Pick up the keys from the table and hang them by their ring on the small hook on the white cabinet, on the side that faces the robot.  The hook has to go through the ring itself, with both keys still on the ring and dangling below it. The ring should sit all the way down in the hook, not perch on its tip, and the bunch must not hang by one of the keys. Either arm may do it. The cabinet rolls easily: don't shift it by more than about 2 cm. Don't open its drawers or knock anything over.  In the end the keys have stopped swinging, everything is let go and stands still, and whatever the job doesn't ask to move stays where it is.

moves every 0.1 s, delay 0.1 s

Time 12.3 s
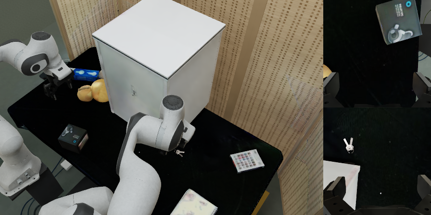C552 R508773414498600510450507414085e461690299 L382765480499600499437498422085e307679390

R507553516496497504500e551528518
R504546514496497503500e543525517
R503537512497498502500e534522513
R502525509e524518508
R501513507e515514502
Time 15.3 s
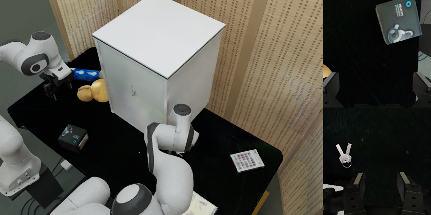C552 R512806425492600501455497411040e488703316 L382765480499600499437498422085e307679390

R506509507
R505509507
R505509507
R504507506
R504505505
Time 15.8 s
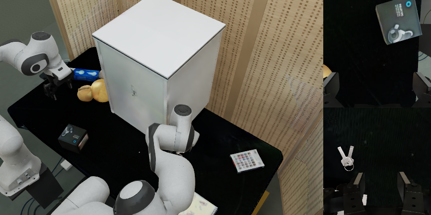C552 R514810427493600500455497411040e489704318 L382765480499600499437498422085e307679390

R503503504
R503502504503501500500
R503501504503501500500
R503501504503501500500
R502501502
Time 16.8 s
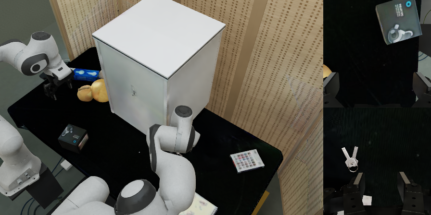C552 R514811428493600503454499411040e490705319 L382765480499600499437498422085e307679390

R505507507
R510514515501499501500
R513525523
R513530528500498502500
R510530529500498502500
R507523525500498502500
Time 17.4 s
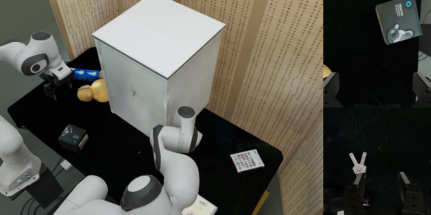C552 R518817432493600503454499411040e494708323 L382765480499600499437498422085e307679390

R506518520
R505514515
R505512512
R504511510
R504509510
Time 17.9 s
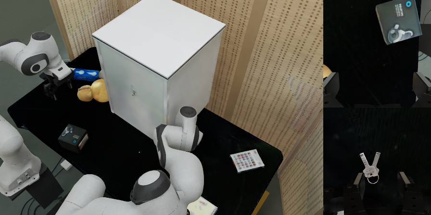C552 R519825438492600502456499410040e498714330 L382765480499600499437498422085e307679390

R503506509
R503505509
R503505509
R503506508
R503505508
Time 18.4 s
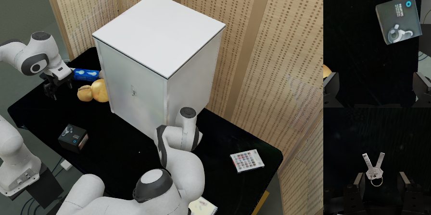C552 R519828440491600502456498410040e500716332 L382765480499600499437498422085e307679390

R503503507
R503500506
R503499505
R504498504
R503498504
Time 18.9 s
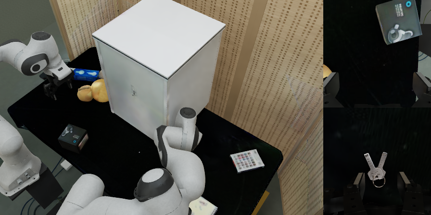C552 R519829441491600503456499410040e500717333 L382765480499600499437498422085e307679390

R502499503
hold
hold
hold
hold
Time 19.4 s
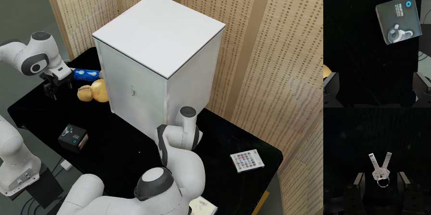C552 R520829441492600503456499410040e500717334 L382765480499600499437498422085e307679390

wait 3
R499504500
R499508501
R499508501
R499509502
R499508503
R499509503
R499506503
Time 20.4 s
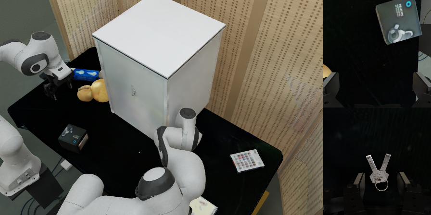C552 R519832441492600502456498410040e501719334 L382765480499600499437498422085e307679390

R499506503
R500506503
R500505502
R500504502
R500502502
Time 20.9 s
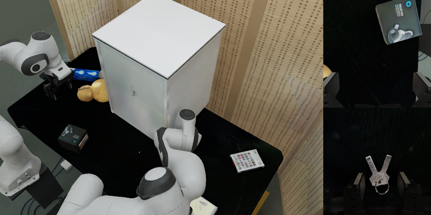C552 R519834441492600502456498410040e502720335 L382765480499600499437498422085e307679390

R500501503
R500500503
R500500502
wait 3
R499500501500500500460
R499500501500500500460
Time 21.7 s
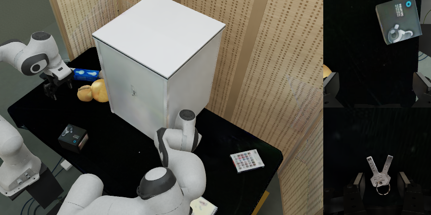C552 R519835442492600503456499410038e502720335 L382765480499600499437498422085e307679390

R499500501500500500462
R499500501500500500476
R499500500500500500480
R499500500500500500480
R499500500500500500480
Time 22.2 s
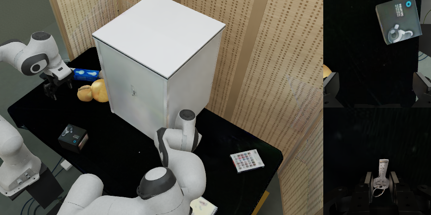C552 R519834442492600503456499410020e502720335 L382765480499600499437498422085e307679390

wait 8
R500494498
R502489497
R504475491
R506461486500502500490
R505445475499507500490
R501435462498511500490
R495433449496515499490
R487436440495517498490
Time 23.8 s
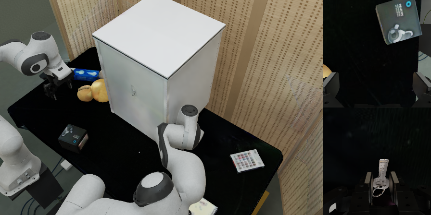C552 R520821442492599507449502414020e499716328 L382765480499600499437498422085e307679390

R477442436494519498490
R469449435493519498490
R466460440493516498490
R466470446492513499490
R471482455493509500490
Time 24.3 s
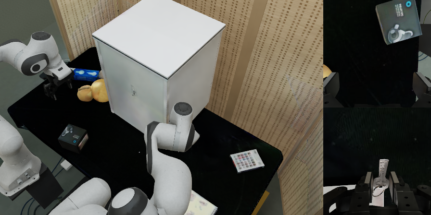C552 R513798427495599509431503428020e485702312 L382765480499600499437498422085e307679390

R475490464493507500490
R483497473494504501490
R488502479495502501490
R492504482495501502490
R494505483495501502490
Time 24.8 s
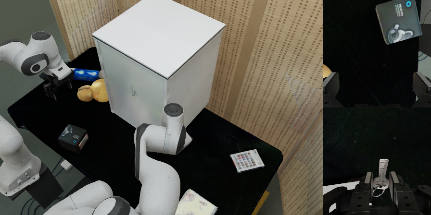C552 R507792421497600508426503433020e477697305 L382765480499600499437498422085e307679390

R495505484495501502490
R495505484495500501490
R497504486495500500490
R499502489496499500490
R500501494
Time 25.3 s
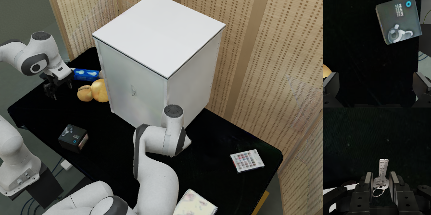C552 R506794418495600505424500435020e475696305 L382765480499600499437498422085e307679390

R501500498
hold
R501499502
R501499502
R501499502
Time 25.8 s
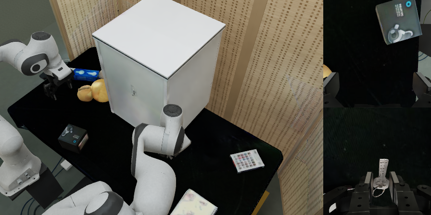C552 R506794416496600502425499434020e473693306 L382765480499600499437498422085e307679390

R501499502
R501499502
R501499502
R501499502
R500499502
R499500502
R499500502
R499500502
R498498502502501501490e501503496
R498490504503505501490e496500494
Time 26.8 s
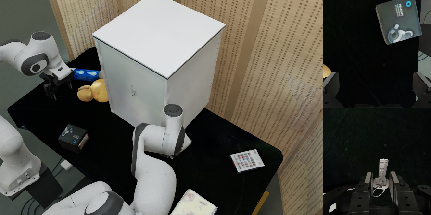C552 R506793416496600503425499434020e473693306 L382765480499600499437498422085e307679390

R498478506505510501490e489496491
R498463507507517501490e479491488
R497449508509524501490e469486486
R494440508510529502490e460482485
R491435509510533502490e452479487
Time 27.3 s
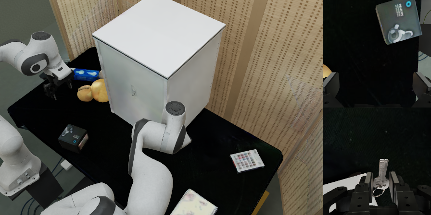C552 R505779420493599515414501449020e466691302 L382765480499600499437498422085e307679390

R487434509509536503490e446476492
R482437510508538505490e441474498
R478443512507539506490e436472505
R476453514505540507490e434471513
R474464517503540508490e433470522
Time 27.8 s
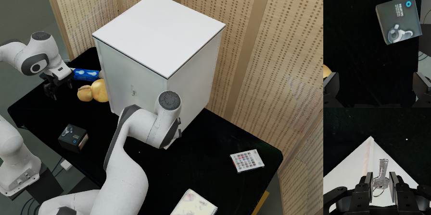C552 R498751424493594534401497487020e449687296 L382765480499600499437498422085e307679390

R473476521502539510490e435471529
R473488523501538511490e439474534
R475498525499536512490e445477537
R478506524499534512490e452481539
R481512524498531513490e459484538
